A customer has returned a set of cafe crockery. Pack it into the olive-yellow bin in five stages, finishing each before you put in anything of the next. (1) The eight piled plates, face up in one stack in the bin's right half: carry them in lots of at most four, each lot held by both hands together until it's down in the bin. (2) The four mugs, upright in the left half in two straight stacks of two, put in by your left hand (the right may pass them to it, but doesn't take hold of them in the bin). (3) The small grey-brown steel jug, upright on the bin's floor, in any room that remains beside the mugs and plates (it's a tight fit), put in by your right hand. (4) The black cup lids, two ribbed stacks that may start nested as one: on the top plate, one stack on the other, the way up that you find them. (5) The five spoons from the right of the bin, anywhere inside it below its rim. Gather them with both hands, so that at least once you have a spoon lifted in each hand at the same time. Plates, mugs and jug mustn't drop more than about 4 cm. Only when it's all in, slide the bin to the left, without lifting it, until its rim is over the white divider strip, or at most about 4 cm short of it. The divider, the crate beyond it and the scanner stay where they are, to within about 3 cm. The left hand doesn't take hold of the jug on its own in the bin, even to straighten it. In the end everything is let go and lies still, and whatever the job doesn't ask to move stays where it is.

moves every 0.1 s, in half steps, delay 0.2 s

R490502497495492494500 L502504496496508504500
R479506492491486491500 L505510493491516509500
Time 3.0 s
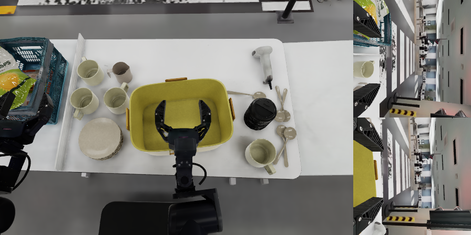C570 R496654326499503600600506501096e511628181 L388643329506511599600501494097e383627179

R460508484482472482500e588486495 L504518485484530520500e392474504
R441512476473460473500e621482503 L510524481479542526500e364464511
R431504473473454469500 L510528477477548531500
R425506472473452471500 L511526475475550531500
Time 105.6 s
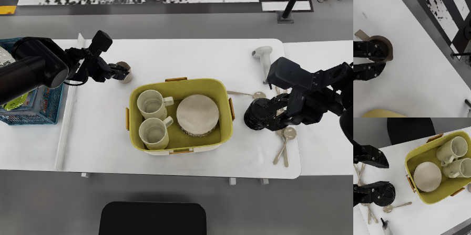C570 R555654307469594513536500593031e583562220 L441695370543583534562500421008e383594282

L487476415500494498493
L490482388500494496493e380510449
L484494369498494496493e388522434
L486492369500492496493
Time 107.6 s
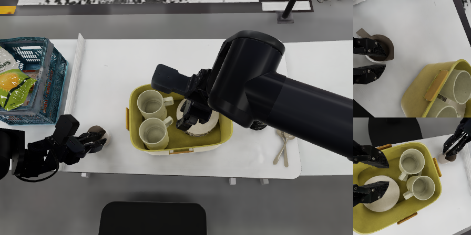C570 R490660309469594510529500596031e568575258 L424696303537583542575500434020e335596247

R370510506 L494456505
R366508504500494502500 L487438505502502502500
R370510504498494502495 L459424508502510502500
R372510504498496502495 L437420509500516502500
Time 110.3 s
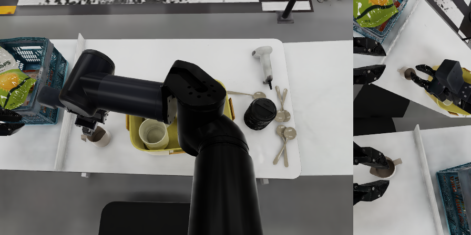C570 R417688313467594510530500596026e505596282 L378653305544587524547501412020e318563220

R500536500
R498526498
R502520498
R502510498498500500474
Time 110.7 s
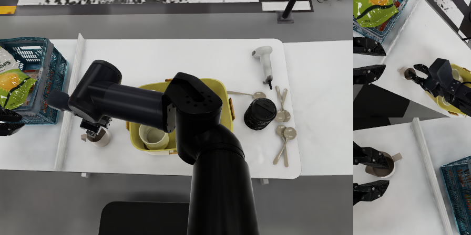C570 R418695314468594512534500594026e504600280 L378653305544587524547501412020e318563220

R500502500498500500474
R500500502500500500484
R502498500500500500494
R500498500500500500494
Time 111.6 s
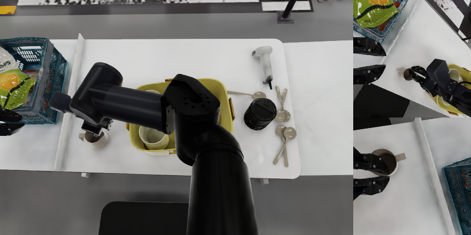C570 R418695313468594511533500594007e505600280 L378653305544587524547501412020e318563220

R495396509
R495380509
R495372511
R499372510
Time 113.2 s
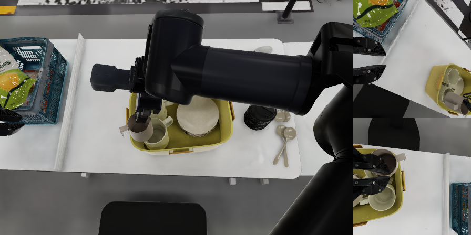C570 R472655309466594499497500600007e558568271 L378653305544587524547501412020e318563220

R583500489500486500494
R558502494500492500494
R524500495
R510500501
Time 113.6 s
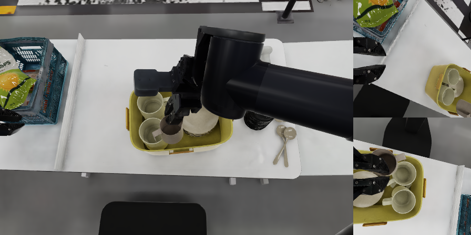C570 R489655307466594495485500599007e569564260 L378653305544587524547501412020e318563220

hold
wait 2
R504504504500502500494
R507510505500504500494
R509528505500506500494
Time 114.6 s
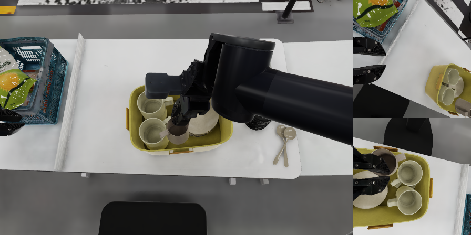C570 R492662309466594497489499599007e570566258 L378653305544587524547501412020e318563220

R500536496
R498532498
R498528498
R500524498
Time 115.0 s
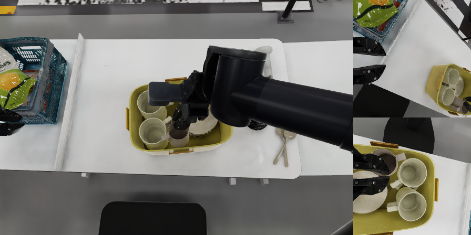C570 R492670308466594497489499599007e568569260 L378653305544587524547501412020e318563220

R500518498
R500514498
R498514498
R498514498
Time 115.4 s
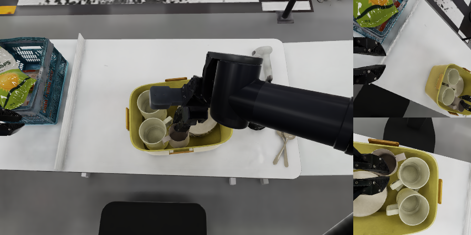C570 R492674308466594496489500599007e567571261 L378653305544587524547501412020e318563220

R498516498
R498512500
R498506498
hold
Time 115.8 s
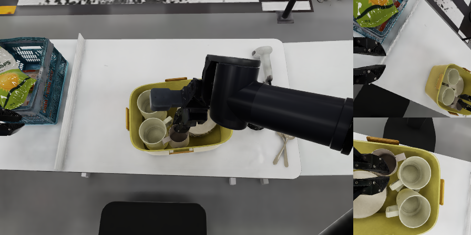C570 R492677308466594496489500599007e567572261 L378653305544587524547501412020e318563220

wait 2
R498508500
R500514500
R500510500
R500510498
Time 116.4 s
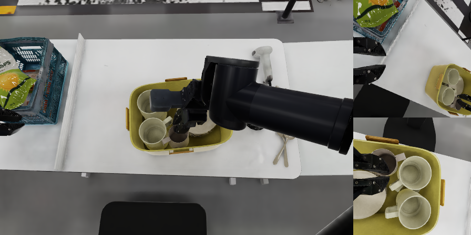C570 R492678308466594497489500599007e567573261 L378653305544587524547501412020e318563220

R498512500
R500514500
R500514500
R500514500
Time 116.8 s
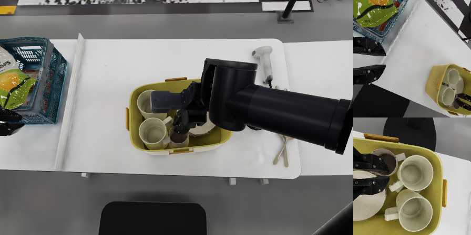C570 R492680308466594496489500599007e566574262 L378653305544587524547501412020e318563220

R500514498
R500514498
R500516498
R500514498
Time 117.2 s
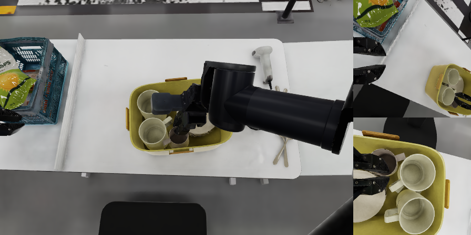C570 R492683308466594497489499599007e565575262 L378653305544587524547501412020e318563220

R500514498
R500516498
R500514496
R502514496
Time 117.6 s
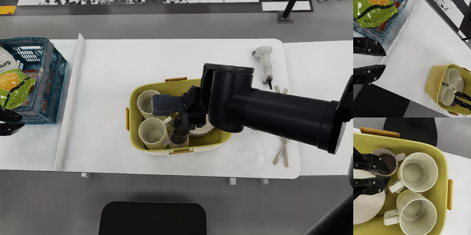C570 R492686308466594497489499599007e564576263 L378653305544587524547501412020e318563220

R500516496
R500516496
R500516496
R500516496
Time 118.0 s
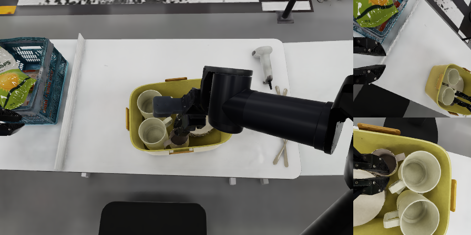C570 R492688308466594497489499599007e564577263 L378653305544587524547501412020e318563220

R502516496
R501516494
R499516494
R499516494
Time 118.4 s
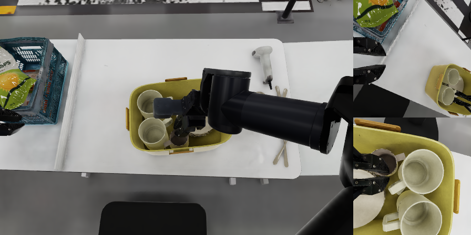C570 R492691309466594497489499599007e563579264 L378653305544587524547501412020e318563220

R499516494
R500500500
R500500500
hold
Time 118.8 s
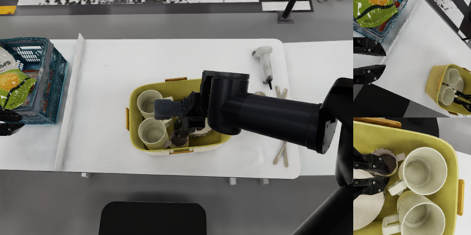C570 R492693309466594497489499599007e562580264 L378653305544587524547501412020e318563220

hold
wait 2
R500504498
R500510500
R500514500
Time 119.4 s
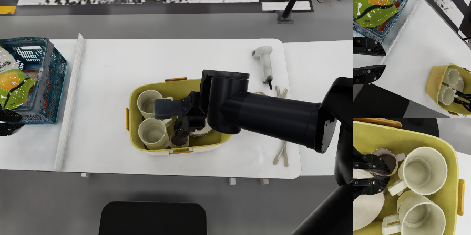C570 R492693309466594497489499599007e562580265 L378653305544587524547501412020e318563220

R500516498
R500514498
R500512498
R500500500
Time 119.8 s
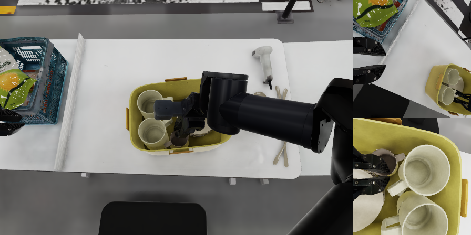C570 R491695309466594497489500599007e561581265 L378653305544587524547501412020e318563220

R500500500
hold
hold
hold
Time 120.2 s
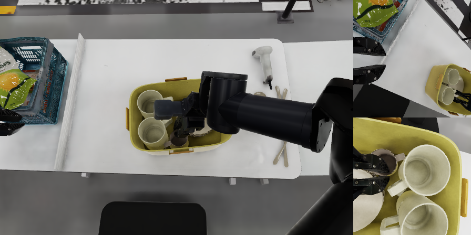C570 R491695309466594496489500599007e561581265 L378653305544587524547501412020e318563220

R500500500500500500514
R500500500500500500509
R500500500500500500507
hold
hold
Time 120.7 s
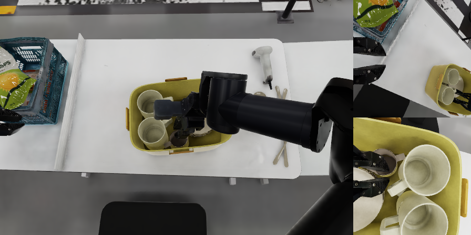C570 R491695309466594496489500599014e561581265 L378653305544587524547501412020e318563220

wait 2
R502496500
R504490500
R510474499
R516460500
R522444502
R526432501
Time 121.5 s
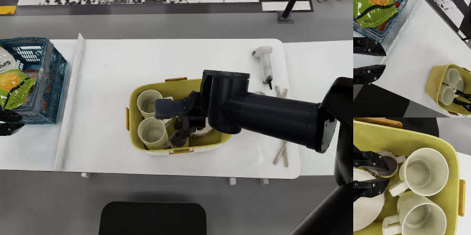C570 R494690308466594496489500599015e564577263 L378653305544587524547501412020e318563220

R531416505
R535406506502504502500
R544418513506520503506
R552436517509534505506
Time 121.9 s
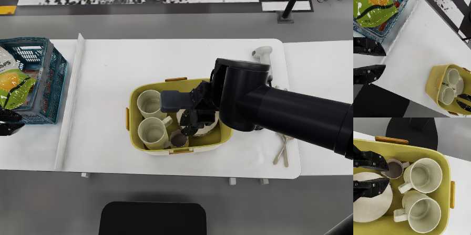C570 R500676308466594496490501599015e570571256 L378653305544587524547501412020e318563220

R564464515509548505515
R568482519511560507512
R572492514509564507518
R576494514509564507513
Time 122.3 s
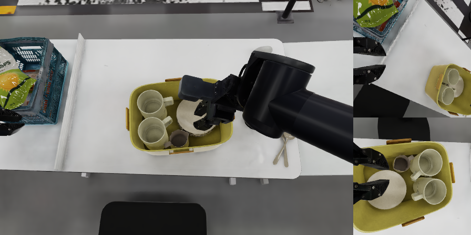C570 R512667311463592514525495597028e577567243 L378653305544587524547501412020e318563220

R576494516509564507518
R576494514509564507513
R576494514511564507518
R576494514511566507513
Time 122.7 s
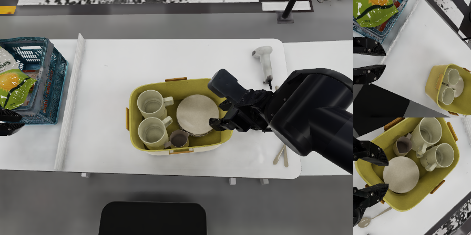C570 R527667315471588537568492573048e582566231 L378653305544587524547501412020e318563220

R576496512509566507518
R578498512509564507513
R580500512509564505518
R579500510507566507513
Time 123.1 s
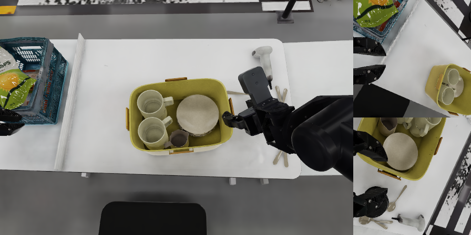C570 R542665318489584554594493532067e583565222 L378653305544587524547501412020e318563220

R577500508507564507518
R579500510509564505513
R565516507509554505514
R551532505507542505509
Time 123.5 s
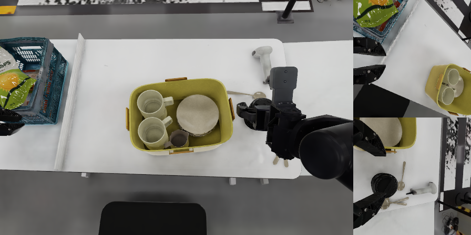C570 R559664321513580559598497483087e583565221 L378653305544587524547501412020e318563220

R528556499500524504506
R514572499500510500500
R506562495
R503546494
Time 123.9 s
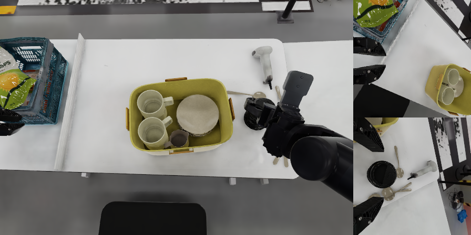C570 R565674323522578558593501463096e582568225 L378653305544587524547501412020e318563220

R504520500
R502506500
hold
hold
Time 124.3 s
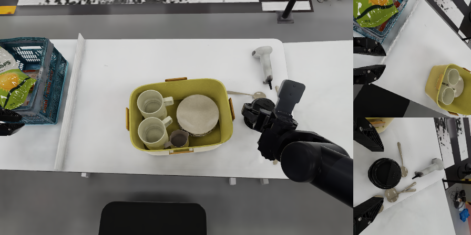C570 R565680322523579557593500463096e581571229 L378653305544587524547501412020e318563220

hold
R498512502
R496526504
R494546505
R496560504
R498568498
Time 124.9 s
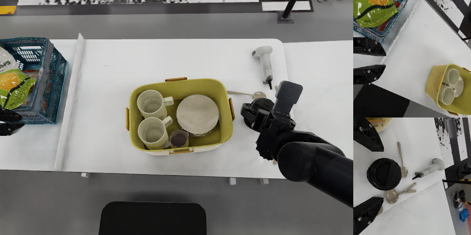C570 R565684323523578558593501463096e580573233 L378653305544587524547501412020e318563220

R501568494
R503566494
R504566496
R507552505
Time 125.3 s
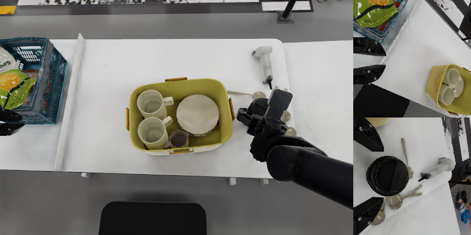C570 R565697323522578558593501463096e577580239 L378653305544587524547501412020e318563220

R509538513
R513516527
R514506535
R514498535
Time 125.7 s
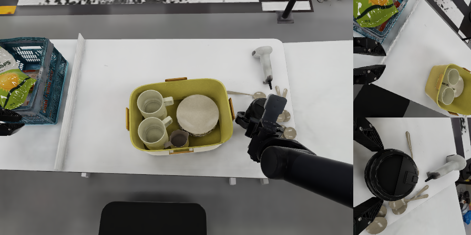C570 R566706325522579557593500463096e573585244 L378653305544587524547501412020e318563220

R509496527
R504498516500500500479
R501498508500500500479
R500498504500500500482
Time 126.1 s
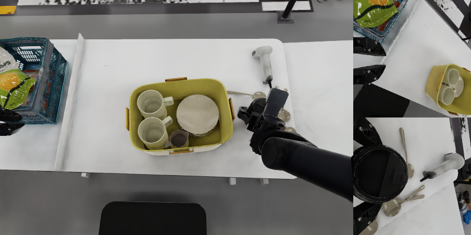C570 R568706330523579557593500463094e572586246 L378653305544587524547501412020e318563220

R498500500500500500485
R498500500500500500486
R498500500500500502486
hold
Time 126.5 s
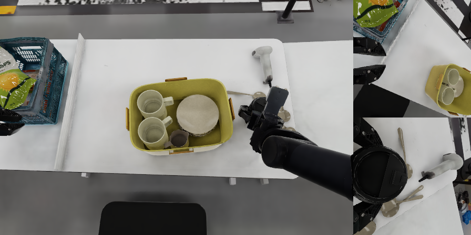C570 R568705331523579558593500463090e572586247 L378653305544587524547501412020e318563220

hold
R500492498
R500482498
R500450502
R501422508
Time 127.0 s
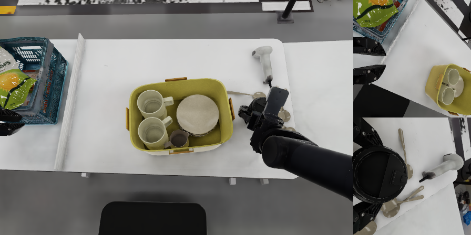C570 R568705330522579557593500463090e573584245 L378653305544587524547501412020e318563220

R501394512
R497380510
R495374513
R493374513
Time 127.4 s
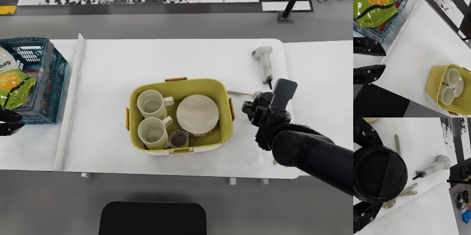C570 R568687329523580556593499463090e578575238 L378653305544587524547501412020e318563220

R475396513
R453416513
R433452509
R428476508
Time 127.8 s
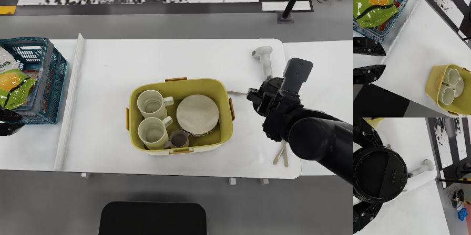C570 R564667330523579556593500463089e581569231 L378653305544587524547501412020e318563220

R422492504
R448496504
R450496503
R440496502
